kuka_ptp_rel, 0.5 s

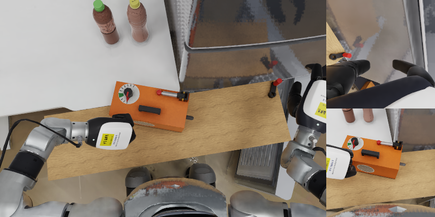R joints -27 -115 76 -36 35 29 -78, 322 -363 257, 79 -9 -61, 57 -26 78, 40, tips -19 95 190, -20 149 198, -18 100 111, -38 101 108, -57 106 101. L joints -34 90 -56 -9 98 -29 62, 236 145 111, 32 -12 -94, -32 -95 1, 31, tips 10 99 190, 12 146 196, 12 102 112, 31 108 109, 50 113 101. Camera 117 22 891, 21 -1 -98, -5 -100 0

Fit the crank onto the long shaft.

R: PTP_REL {A1 0.63, A2 17.02, A3 -9.26, A4 3.39, A5 22.46, A6 11.51, A7 -12.39}
R: GRIP(46.7)
L: PTP_REL {A1 -1.22, A2 0.25, A3 1.50, A4 2.98, A5 -20.10, A6 -10.33, A7 -7.78}
L: GRIP(37.6)
